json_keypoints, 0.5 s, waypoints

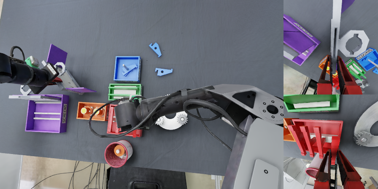R 268 -70 89, -9 17 -98, -7 -98 -16, 12. L 422 225 151, 9 5 -99, 64 -76 2, 12. Camera 297 -210 676, 13 19 -97, 1 -98 -19
{"right": {"points": [279.1, -90.0, 207.3, 269.2, -54.3, 92.0, 267.1, -85.8, 86.9]}, "left": {"points": [411.7, 218.3, 270.3, 432.5, 212.6, 151.2, 411.9, 237.0, 150.7]}}

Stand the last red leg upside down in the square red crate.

{"right": {"points": [274.7, -93.1, 205.3, 265.4, -64.6, 88.7, 264.2, -84.3, 85.7]}, "left": {"points": [411.1, 218.4, 270.0, 428.2, 217.3, 150.8, 415.3, 232.7, 150.5]}}
